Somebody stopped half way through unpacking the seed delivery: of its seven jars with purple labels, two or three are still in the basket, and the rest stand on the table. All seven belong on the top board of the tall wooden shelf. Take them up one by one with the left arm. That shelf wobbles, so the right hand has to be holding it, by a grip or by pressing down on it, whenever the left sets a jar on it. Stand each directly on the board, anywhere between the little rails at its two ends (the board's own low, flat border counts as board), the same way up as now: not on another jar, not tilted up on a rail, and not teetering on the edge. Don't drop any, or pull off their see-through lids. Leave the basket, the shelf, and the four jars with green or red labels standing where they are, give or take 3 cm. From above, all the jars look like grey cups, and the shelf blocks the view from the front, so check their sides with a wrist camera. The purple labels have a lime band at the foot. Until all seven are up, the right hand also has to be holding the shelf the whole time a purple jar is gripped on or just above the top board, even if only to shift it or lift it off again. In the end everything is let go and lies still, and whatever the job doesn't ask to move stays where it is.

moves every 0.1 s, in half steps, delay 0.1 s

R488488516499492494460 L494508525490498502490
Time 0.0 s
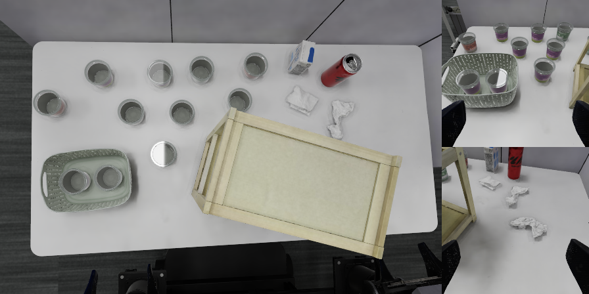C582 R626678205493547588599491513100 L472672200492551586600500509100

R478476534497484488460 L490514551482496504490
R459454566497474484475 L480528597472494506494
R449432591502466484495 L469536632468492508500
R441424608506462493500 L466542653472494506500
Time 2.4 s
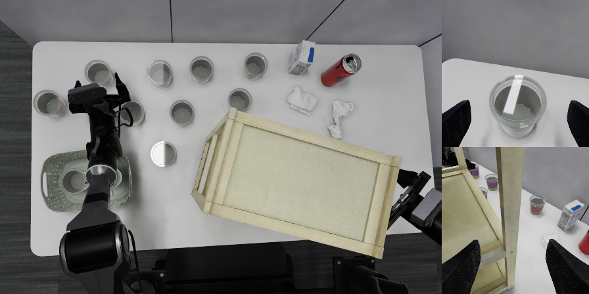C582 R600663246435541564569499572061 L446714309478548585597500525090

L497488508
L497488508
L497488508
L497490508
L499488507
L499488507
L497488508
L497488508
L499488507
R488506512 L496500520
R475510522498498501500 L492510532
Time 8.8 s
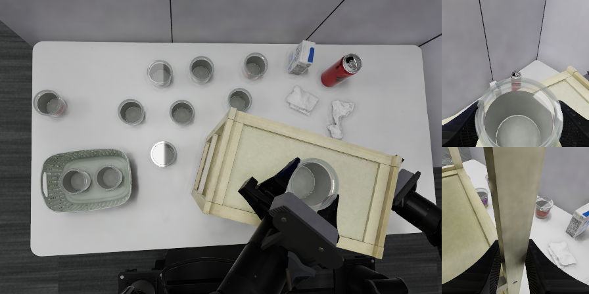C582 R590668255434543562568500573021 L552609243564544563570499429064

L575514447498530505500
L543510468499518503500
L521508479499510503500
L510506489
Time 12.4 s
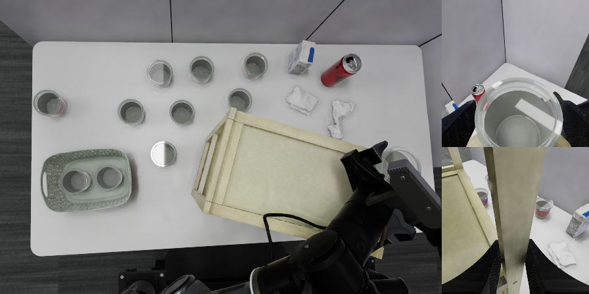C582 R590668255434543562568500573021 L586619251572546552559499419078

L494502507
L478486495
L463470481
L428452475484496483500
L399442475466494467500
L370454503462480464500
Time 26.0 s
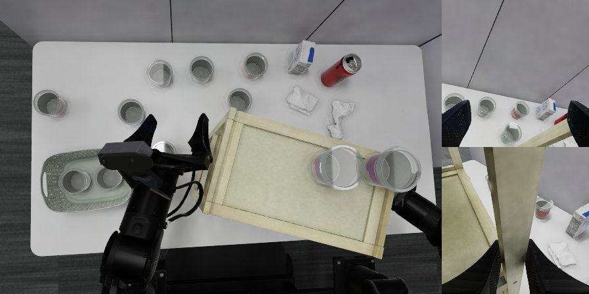C582 R590668255434543562568500573021 L498637273522539590590456497090

L449634577500500550500
L459638575499504551500
L468638576496508545500
L475636577494510540500
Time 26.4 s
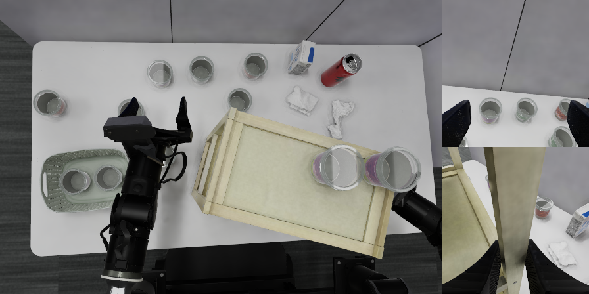C582 R590668255434543562568500573021 L490660285511544589598480498090

L482636578492510532500
L486636576491508524500
L488634580494506516500
L489628584497502512500
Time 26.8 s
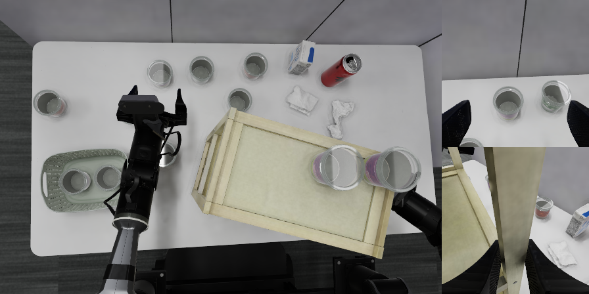C582 R590668255434543562568500573021 L487686297508553585600495494090

L491616578501500508500
L491606572
L490576557
L491550543
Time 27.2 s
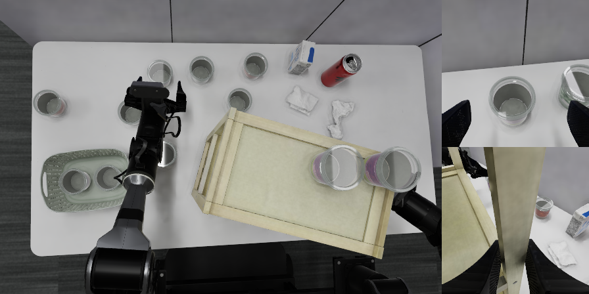C582 R590668255434543562568500573021 L486708308506556583600500492090

L493520527
L494500516
L496492511
L497490508
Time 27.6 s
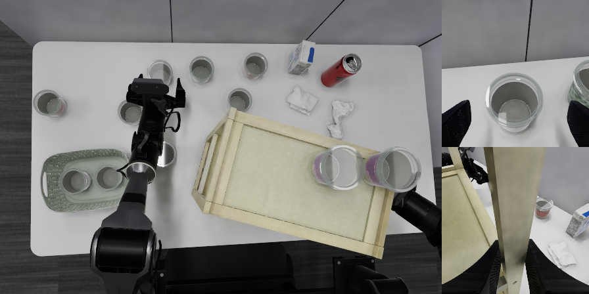C582 R590668255434543562568500573021 L486714311506555583600500493090

L496490506
L496492506
L496492506
L496492506
L496492506
L496492506
L495494504
L497496503
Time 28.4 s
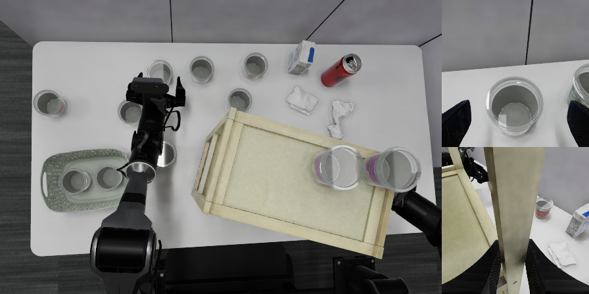C582 R590668255434543562568500573021 L485713312506554584600500493090

hold
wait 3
L499512512
L499522522
L499534531
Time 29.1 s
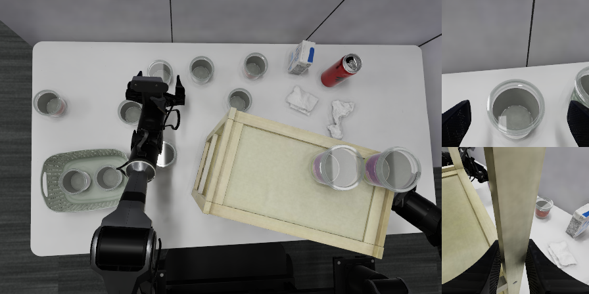C582 R590668255434543562568500573021 L485714314506553584600500493090

L498540534
L498538529
L498532525
L499520518498500501500
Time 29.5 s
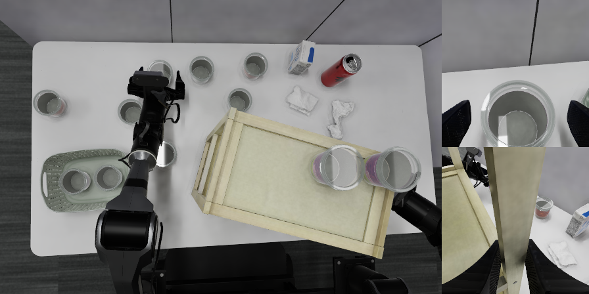C582 R590668255434543562568500573021 L485720318506554584600500493090

L499512513
L501506506500500500464
L500506500497500499464
L499506498497500499479
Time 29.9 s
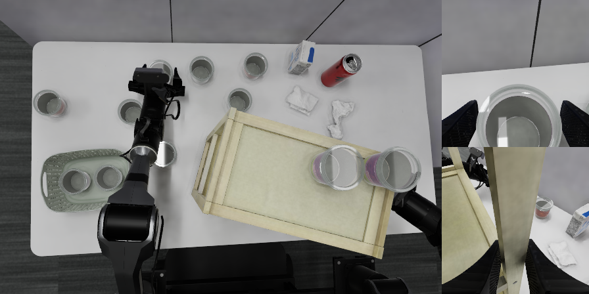C582 R590668255434543562568500573021 L485722321506553584600500493064

L499504498497500499491
L499504498497500499491
L498504496498498501491
L498504496
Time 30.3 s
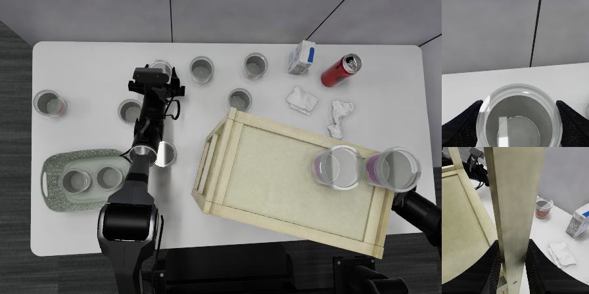C582 R590668255434543562568500573021 L485722321506553584600500493064

L499504498
L500480496
L502456495
L503408492
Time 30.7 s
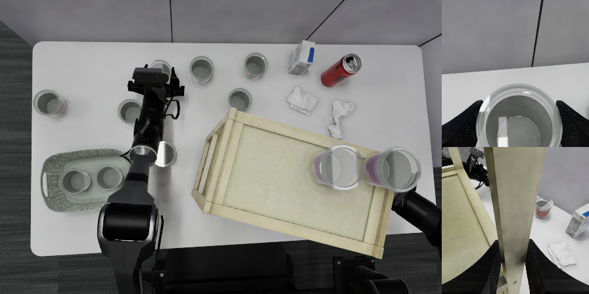C582 R590668255434543562568500573021 L485722321505554584600500494064

L503364488497500499490
L507336477497500497490
L512328464495500498490
L516334447493498499490
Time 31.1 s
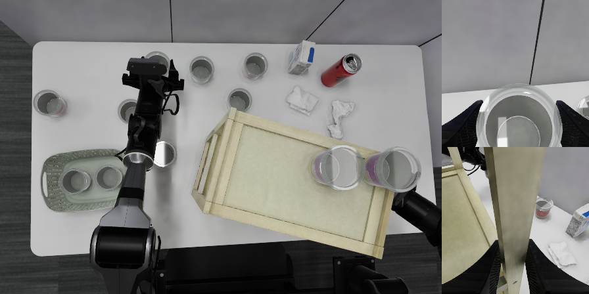C582 R590668255434543562568500573021 L484701319505554584600500494064

L520342436491496500490
L525348428491496500490
L526352421494496501490
L525356414
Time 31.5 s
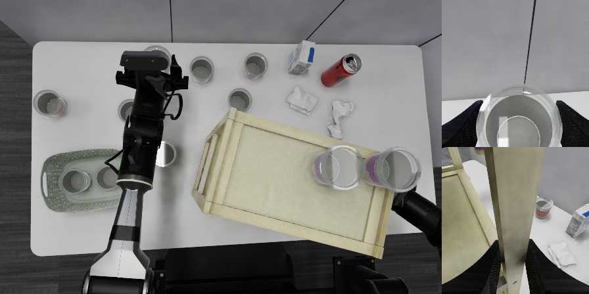C582 R590668255434543562568500573021 L487674311503556582600499496064

L526356412500496500490
L528358406502498499490
L529360404504498500490
L532364400507502501490
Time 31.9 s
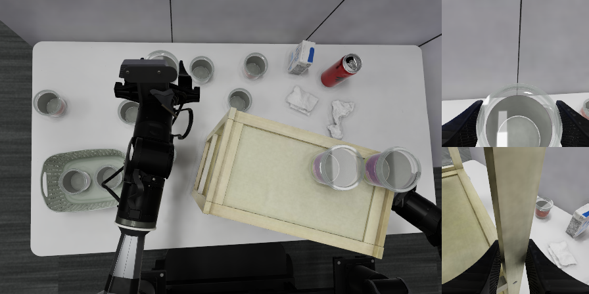C582 R590668255434543562568500573021 L492649298503555583600499497064

L536368399510506502490
L542374394511512506490
L548378391512518508490
L561390387512526508490
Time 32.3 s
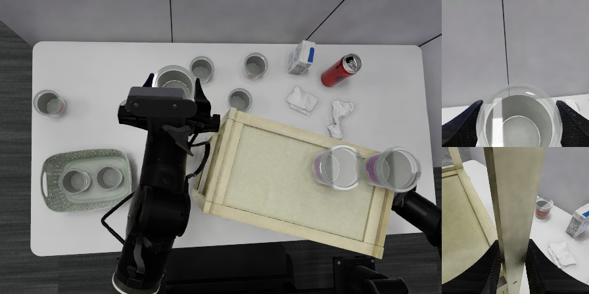C582 R590668255434543562568500573021 L501624281508548587600501491064

L571402385510532509490
L592428382503542503490
L605452383497548499490
L618476382492554497490
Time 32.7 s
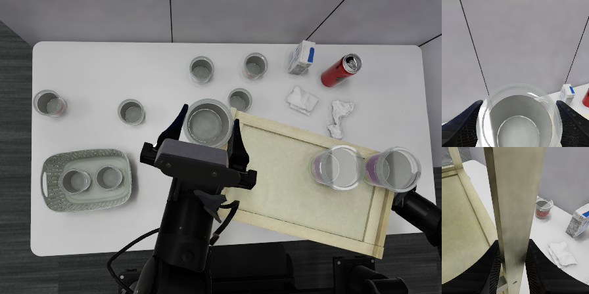C582 R590668255434543562568500573021 L514610266523543587596504473064

L627492382488558499490
L630502383487560499490
L629506381487560501490
L631514380491560504490
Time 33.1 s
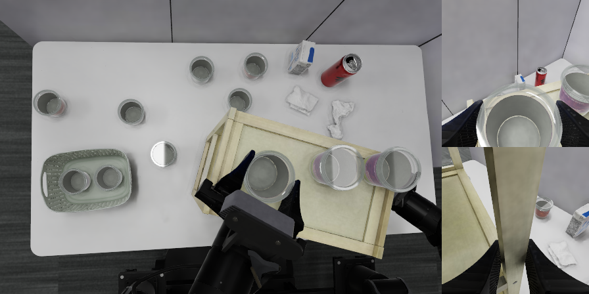C582 R590668255434543562568500573021 L535607247550546573583500444064

L631522382492560506490
L621526389492554508490
L610524394495550509490
L584520414497538508490
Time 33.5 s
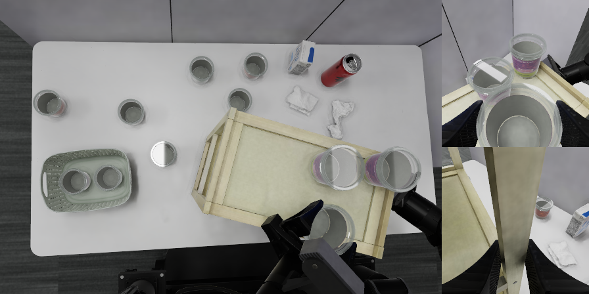C582 R590668255434543562568500573021 L559609227571549550558499418064

L560518434498530505490
L533512461498516505490
L514508478497510503490
L506506489
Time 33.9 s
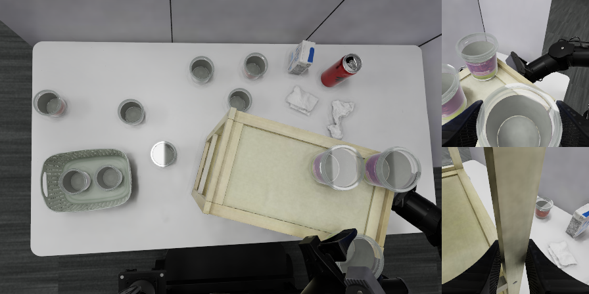C582 R590668255434543562568500573021 L566611220576551542548500413064

L502506490
L501506493
L499506494
L499508494
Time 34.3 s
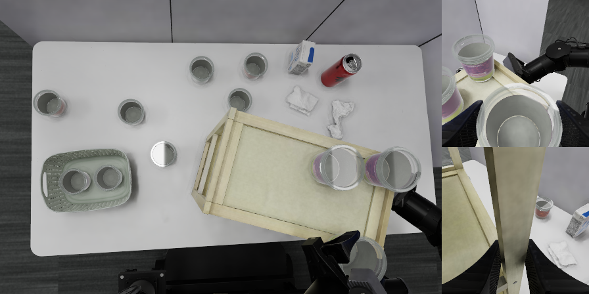C582 R590668255434543562568500573021 L566610220576550541547500412064

L499508494
L499508494
L499508494
L499508494
L499508494
L500506496
L501504497
hold
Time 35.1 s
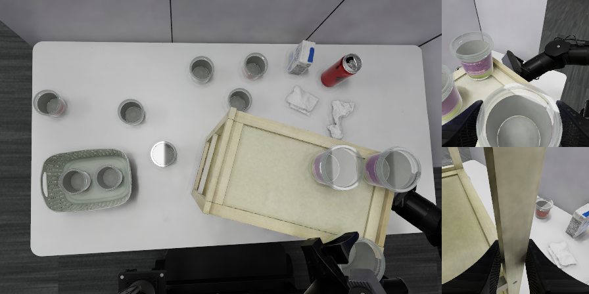C582 R590668255434543562568500573021 L566611219576552540547499412064

hold
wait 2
L515498504
L529496511502500499490
L543502518
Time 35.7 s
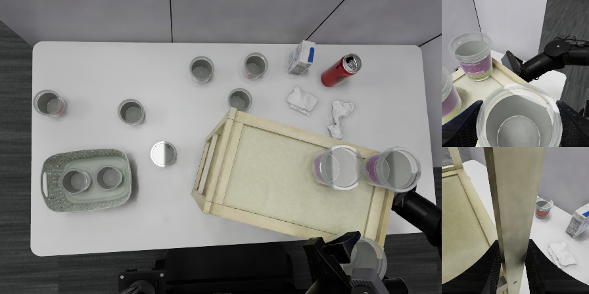C582 R590668255434543562568500573021 L567611219576552540547499412064

L552508523502500499490
L548516520
L540522517501498502490
L527522512
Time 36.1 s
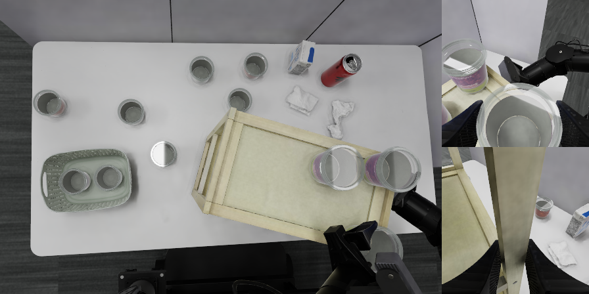C582 R590668255434543562568500573021 L575614223575553539547500411064

L517518510500498500490
L510514507
L504512505
L504508505500498500516
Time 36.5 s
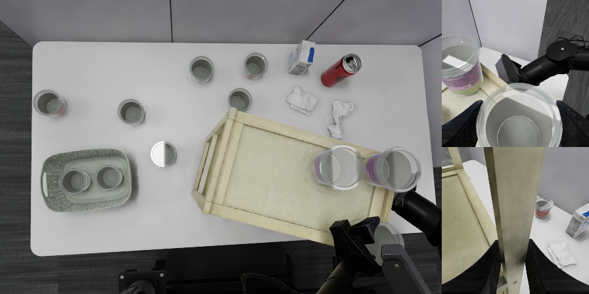C582 R590668255434543562568500573021 L578617223575554539546500411064

L500502504500498500516
L499502503500498500510
hold
L499502503
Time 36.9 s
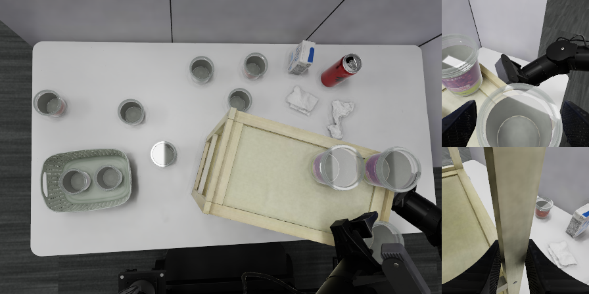C582 R590668255434543562568500573021 L578618224575554539546500411078

hold
L480484494
L462468484501498497500
L432456480480496480500
L410446479460492463500
L378460497449476459500
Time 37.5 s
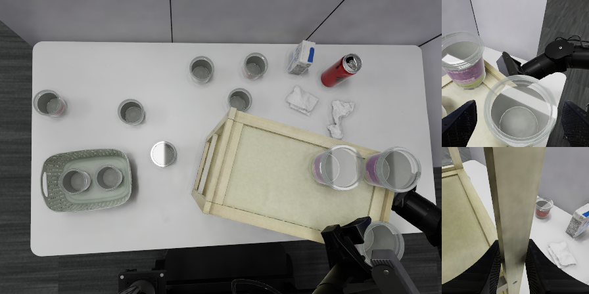C582 R590668255434543562568500573021 L572615222576553537547494412078

L362476515451464463500
L353496533461452471500
L350506541473446479500
L350516547485440485500
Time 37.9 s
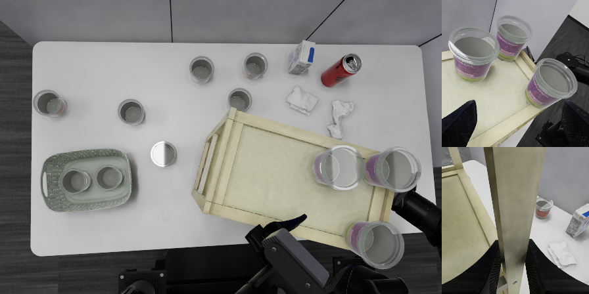C582 R590668255434543562568500573021 L548612225576549542562463430078

L350522552491438491500
L349528554500436496500
L348534557507434501500
L348544557513436510500
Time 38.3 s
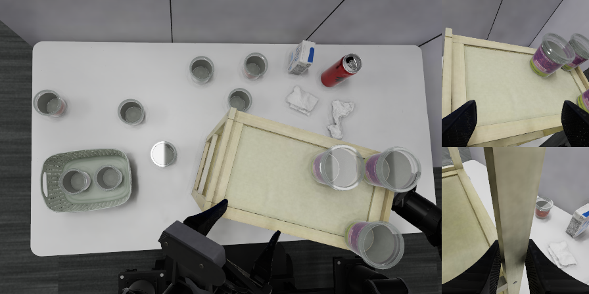C582 R590668255434543562568500573021 L523616233560549563580457458078

L351552558517438514500
L362568559520448526500
L372582562523458536500
L403602563520476544500
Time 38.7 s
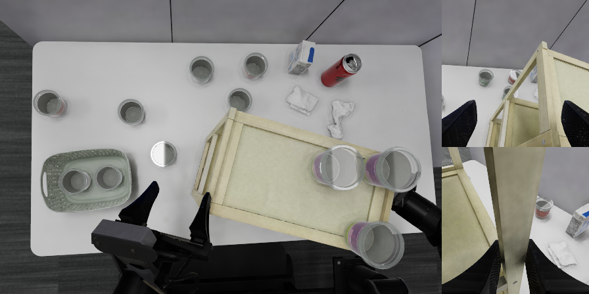C582 R590668255434543562568500573021 L497629244526548584595470488078

L431618561519492546500
L461630559514500536500
L477636556511504526500
L489642553507500510500
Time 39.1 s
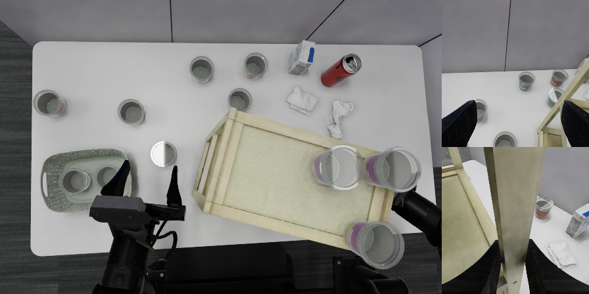C582 R590668255434543562568500573021 L488649252514547587599490489078

L491646548504494500500
L491650539501486493500
L490650531502480490500
L495650518499478494500
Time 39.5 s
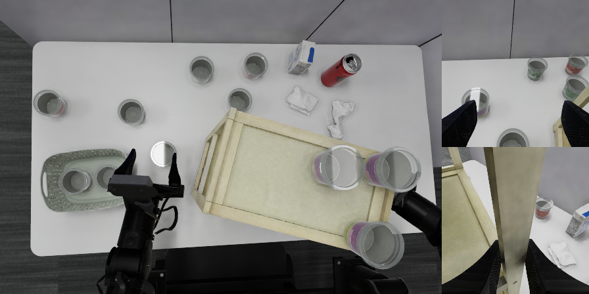C582 R590668255434543562568500573021 L487676259511549587599491492078

L496652506497476499500
L502640490496482506500
L509628481495488513500
L510592478497494512500
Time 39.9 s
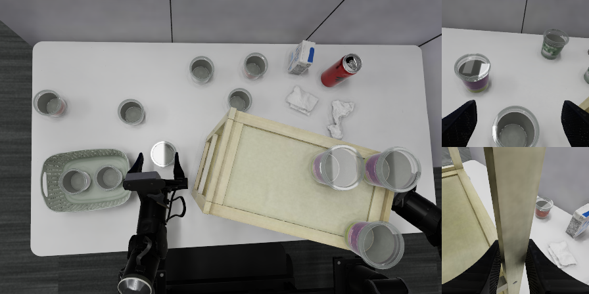C582 R590668255434543562568500573021 L488702259503552585600491502078

L506566480498496510500
L501532488
L499512494
L497502497
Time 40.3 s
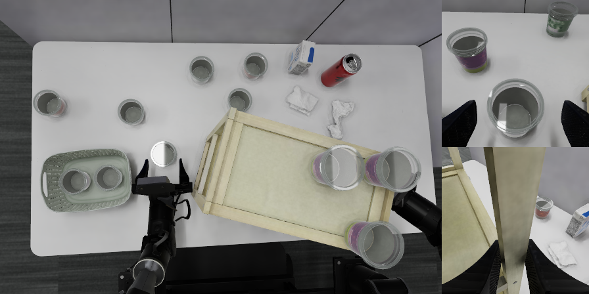C582 R590668255434543562568500573021 L489713256499554584600497503078

L497502497
L497502497
L497502497
L497504497
L497504497
L497502497
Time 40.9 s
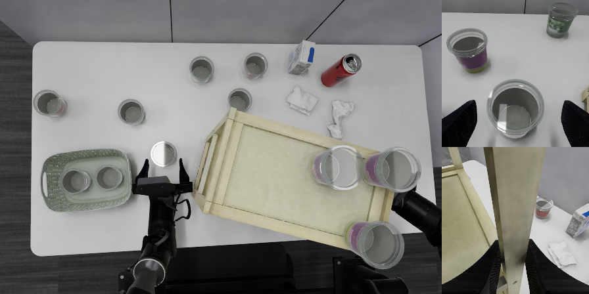C582 R590668255434543562568500573021 L489713256499554584600497504078

L497502497
L497502497
L497502497
L497502497
L497512508499498503500
L497524519
L496532530499496503500
L496532539501496502500
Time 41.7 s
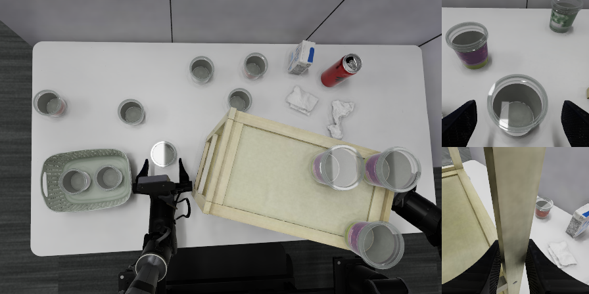C582 R590668255434543562568500573021 L489717257497556583600498505078

L497528538501496502500
L497524532
L500516524
L499510518
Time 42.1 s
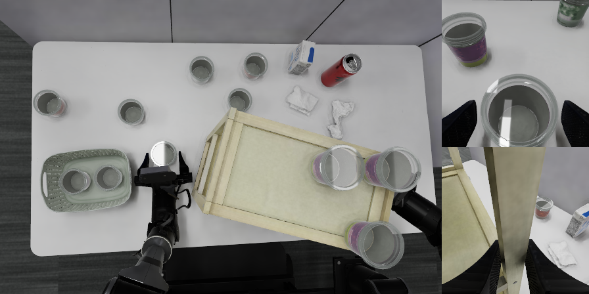C582 R590668255434543562568500573021 L488722261494557582600499507078

L499502513503500501476
L500498511503500501476
L500494511503500501488
L500494509503500501491
